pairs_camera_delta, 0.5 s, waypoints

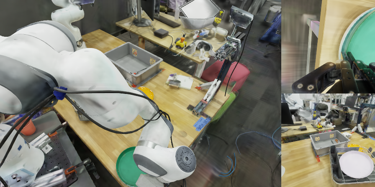R 49 370 730, -23 56 80, -77 -61 20, 6. Camera 822, 0 -70 -71

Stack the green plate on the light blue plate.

position x=+1 y=+1 z=-1 rotation rx=+0.3 ry=+0.1 rz=+0.1 grip=-6
